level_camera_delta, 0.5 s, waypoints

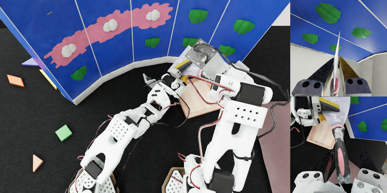R 176 365 213, 13 82 56, 61 -51 60, 42. L 120 427 296, 60 -36 71, -56 -82 6, 2. Camera 573, 2 91 42, 100 -2 0

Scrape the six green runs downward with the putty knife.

R499500500500499500501 L500502500499500500498
